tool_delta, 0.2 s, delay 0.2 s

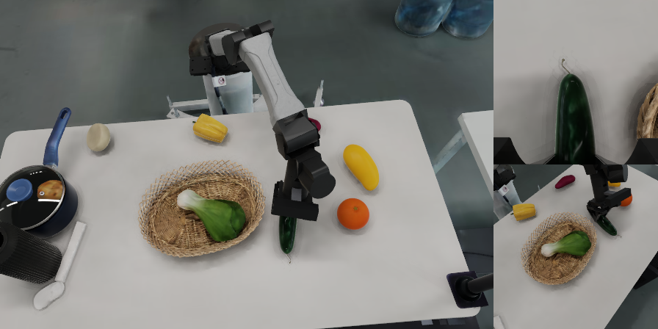R 73 856 310, -12 85 -51, -99 -4 17, 38. Camera 879, -4 89 46, 100 4 0

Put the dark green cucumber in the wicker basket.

R522548403525511470483
